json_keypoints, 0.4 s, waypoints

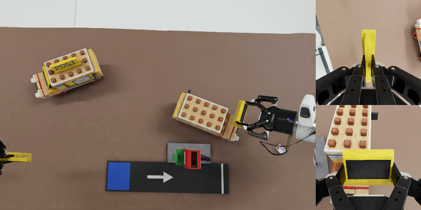R 532 -300 172, 27 73 -63, 94 -33 1, 74. L 390 410 292, 0 0 -100, 100 -7 0, 11. Camera 450 10 878, 15 -2 -99, 0 -100 2
{"right": {"points": [500.3, -387.1, 248.1, 487.9, -284.0, 171.7, 576.8, -315.4, 173.0]}, "left": {"points": [389.4, 410.3, 412.3, 405.1, 409.1, 292.4, 374.5, 411.2, 292.3]}}

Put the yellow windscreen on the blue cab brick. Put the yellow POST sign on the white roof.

{"right": {"points": [463.9, -366.2, 226.3, 475.9, -259.6, 165.9, 527.1, -279.5, 166.0]}, "left": {"points": [392.2, 409.6, 412.1, 402.5, 408.7, 292.1, 382.0, 410.2, 292.1]}}
